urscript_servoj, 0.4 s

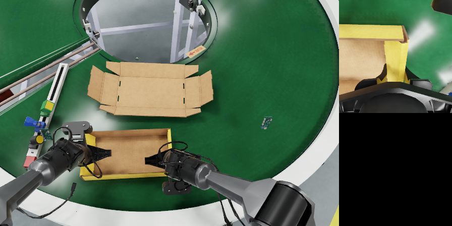R joints 48 104 -58 -29 35 -111, 289 -53 28, 41 3 -91, 4 -100 -1, 8. L joints -24 91 -44 14 31 -37, 295 208 29, 33 1 -94, -6 100 -1, 27. Camera -2 2 850, 48 -6 -88, -2 -100 5
servoj([0.8450, 1.8114, -1.0192, -0.5042, 0.6171, -1.9323]) # right
rq_move(229) # right
servoj([-0.4135, 1.5955, -0.7608, 0.2462, 0.5394, -0.6489]) # left
rq_move(172) # left

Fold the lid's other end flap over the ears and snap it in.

servoj([0.8521, 1.8238, -1.0198, -0.4932, 0.6271, -1.9503]) # right
rq_move(255) # right
servoj([-0.4204, 1.5975, -0.7617, 0.3120, 0.4758, -0.6749]) # left
rq_move(255) # left
